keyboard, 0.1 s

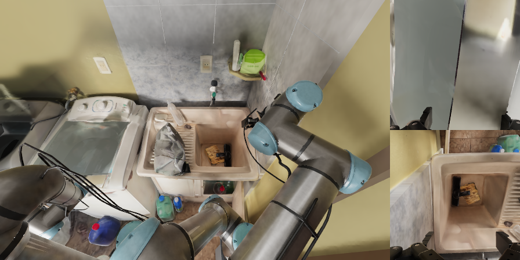R 249 500 446, -2 89 47, -100 -4 3, 88. L -729 812 367, -16 62 77, 13 78 -61, 88. Camera 1354, -2 75 66, 100 2 0

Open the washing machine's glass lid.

L> r3
